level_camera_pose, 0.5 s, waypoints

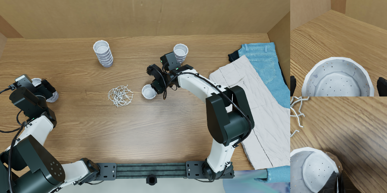R 50 746 320, -47 87 13, 63 23 74, 5. L -481 647 274, -55 40 73, 80 0 60, 90. Camera 801, 1 94 33, 100 -1 0
R512686330453587513563523574005 L380662319445540573580500560090

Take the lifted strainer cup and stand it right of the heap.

R513691329454589510563524573000 L379663320445540574580500560091
